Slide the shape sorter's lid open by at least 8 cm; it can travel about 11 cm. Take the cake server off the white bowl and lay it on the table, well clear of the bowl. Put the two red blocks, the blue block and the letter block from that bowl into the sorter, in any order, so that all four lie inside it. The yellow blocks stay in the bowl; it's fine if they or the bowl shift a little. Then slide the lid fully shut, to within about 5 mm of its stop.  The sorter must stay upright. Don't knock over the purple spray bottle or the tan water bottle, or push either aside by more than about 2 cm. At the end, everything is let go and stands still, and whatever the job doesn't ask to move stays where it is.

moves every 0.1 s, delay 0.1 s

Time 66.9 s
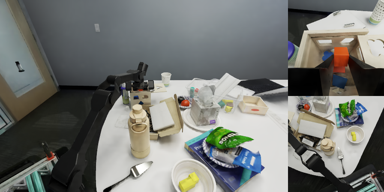C532 R490618455499570572600499502032

hold
hold
hold
hold
hold
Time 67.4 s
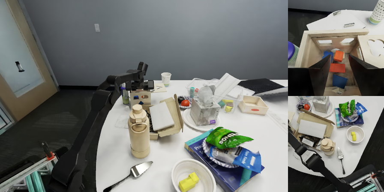C532 R490618455499570571600500502037

R500487494501500500500
R500473488
R500464484502500500500
R500459483
R500476489
R500491496
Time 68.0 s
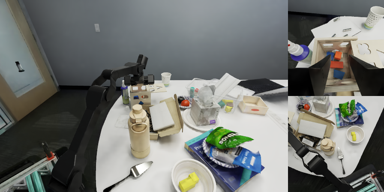C532 R490604449499569573600500502037

hold
hold
hold
hold
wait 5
R506503501501504500463
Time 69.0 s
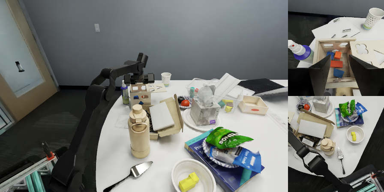C532 R490603449499569573600500502037

R512503503502508500463
R514504503502510500478
R511502502501508500500
R511503502501508500500
R513503502501509500500
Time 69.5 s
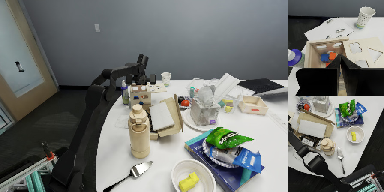C532 R495604450508567574600499490000

R515504502501510500500
R511504502501507500500
R511503502502507500500
R513503503502509500500
R515504503501510500500
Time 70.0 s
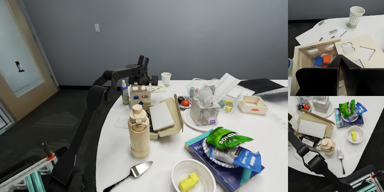C532 R501606451518565573597499477000

R511503502501507500500
R511502502501507500500
R512504502501509501500
R515504502501511500500
R511503502501508500500
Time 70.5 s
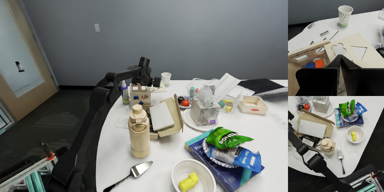C532 R508608452529564571593499462000

R505507501500503501500
R501510500
R500511500499500501500
R500511500
R499510499497500501500
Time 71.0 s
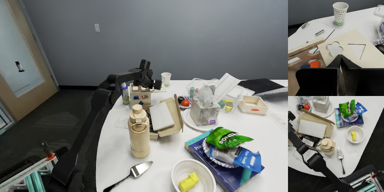C532 R510612452532565569591499458000

R498511498496500501500
R494507498496499502500
R488507497496497502500
R485506498496496502500
R484506498495496502500
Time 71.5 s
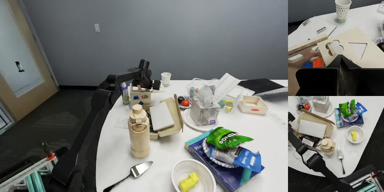C532 R507613452530568567592499460000

R486505498496496502500
R486505498496496501500
R486506498496496501500
R484506498496496502500
R485505498496496502500
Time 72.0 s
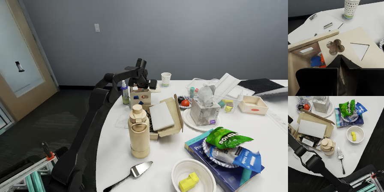C532 R499613452524572565594499467000

R486506498496496501500
R486505498496496501500
R485507497496496501500
R484506497496496501500
R485506497496496501500
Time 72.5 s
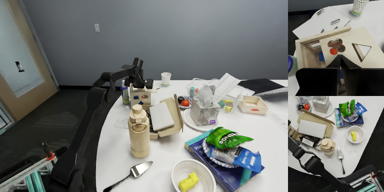C532 R492613451518575564596499473000

R486506498496496501500
R487506498496496501500
R486505498497496501500
R485506498497496501500
R485505497496496501500
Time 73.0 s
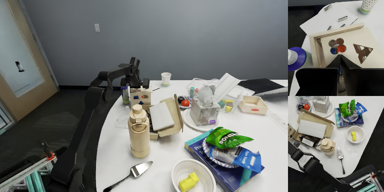C532 R485614451513578562598499480000

R486505497496496501500
R492505498498498501500
R498506498
R499497500501500500500
R500489501503500500500
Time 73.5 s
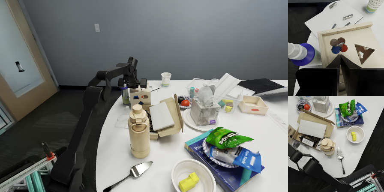C532 R481614451510579560599499484000

R500480500504500500500
R500471500505500499500
R500472494503502499521
R498478489501503500521
R497473479500506501540
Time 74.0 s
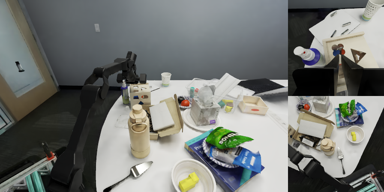C532 R481604449511576564599499484014

R496465473500509500540
R496467476500508500540
R498476482500506500532
R498490491500503501514
R499497497500501501507
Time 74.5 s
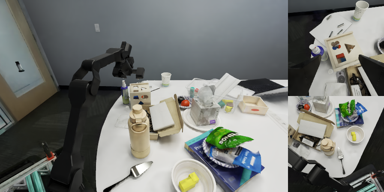C532 R479590440518576563596499473084

hold
hold
hold
hold
hold
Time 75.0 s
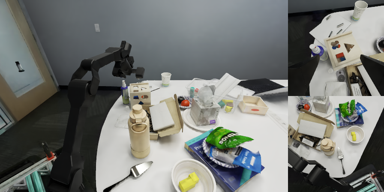C532 R479589439518576562596500472086

hold
hold
hold
hold
hold
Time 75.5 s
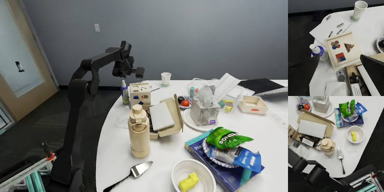C532 R479589439518576562596500472086

hold
hold
hold
hold
hold
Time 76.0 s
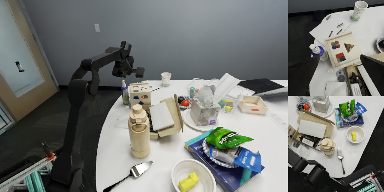C532 R479589439518576562596500472086

done
